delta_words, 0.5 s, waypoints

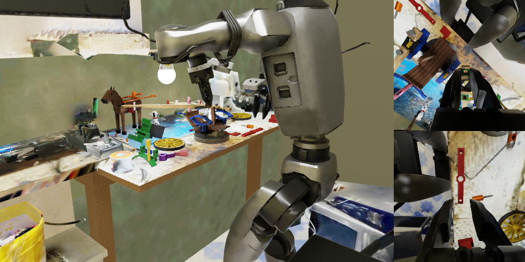R 201 249 1002, -17 97 -19, -72 1 69, 27. L 33 176 853, 27 96 -2, 1 -2 -100, 13. Camera 302, 0 29 96, 100 0 0

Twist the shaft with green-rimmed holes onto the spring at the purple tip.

R right 0 tipaway 0 open 1 L down 5 away 15 tipaway 1 cw 5 tipleft 1 close 13
